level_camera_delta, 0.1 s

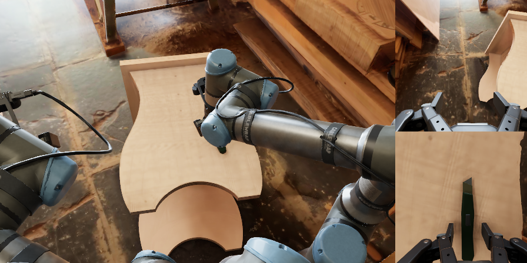R 57 879 690, 0 100 5, 92 -2 40, 51. L -370 635 441, -17 87 46, 93 -1 36, 88. Camera 1417, 0 78 62, 100 0 0

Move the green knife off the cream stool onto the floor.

R500502500500500501460
